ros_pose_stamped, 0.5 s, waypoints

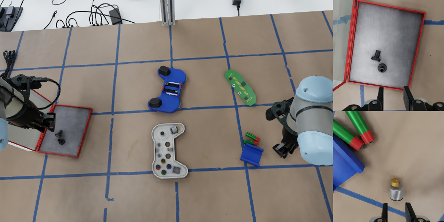R 351 -375 50, -23 -12 -97, 45 -89 0, 26. L 441 404 152, 0 0 -100, 1 -100 0, 30. Camera 171 -12 823, 42 4 -91, -3 -100 -6
right_pose: {position: {x: 0.3514, y: -0.3751, z: 0.0495}, orientation: {x: 0.965, y: 0.228, z: -0.128, w: 0.031}}
right_gripper: {position: 0.0264}
left_pose: {position: {x: 0.4410, y: 0.4044, z: 0.1517}, orientation: {x: -1.000, y: -0.003, z: 0.001, w: 0.000}}
left_gripper: {position: 0.0296}

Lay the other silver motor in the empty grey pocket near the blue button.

right_pose: {position: {x: 0.3524, y: -0.3776, z: 0.0214}, orientation: {x: 0.961, y: 0.244, z: -0.127, w: 0.033}}
right_gripper: {position: 0.0260}
left_pose: {position: {x: 0.4408, y: 0.4042, z: 0.1516}, orientation: {x: -1.000, y: -0.003, z: 0.001, w: 0.000}}
